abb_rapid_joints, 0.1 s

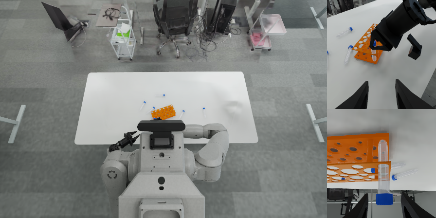R joints -35 -33 89 120 96 12 76, 361 66 107, 61 19 -77, -27 96 2, 41. L joints -53 -1 22 -135 -3 3 66, 225 198 189, 60 -71 -37, -77 -64 0, 34. Camera 24 -8 1321, 34 0 -94, -1 -100 0
T_ROB_R: MoveAbsJ [-34.9,-32.5,89.1,119.8,96.2,12.0,75.9], vmax, fine, tool0;
T_ROB_R: g_MoveTo 41.4;
T_ROB_L: MoveAbsJ [-53.0,-0.9,22.4,-135.5,-2.6,3.5,65.8], vmax, fine, tool0;
T_ROB_L: g_MoveTo 34.3;

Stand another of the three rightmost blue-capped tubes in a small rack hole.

T_ROB_R: MoveAbsJ [-35.6,-34.0,87.0,123.1,92.0,13.3,78.1], vmax, fine, tool0;
T_ROB_R: g_MoveTo 42.9;
T_ROB_L: g_MoveTo 35.6;
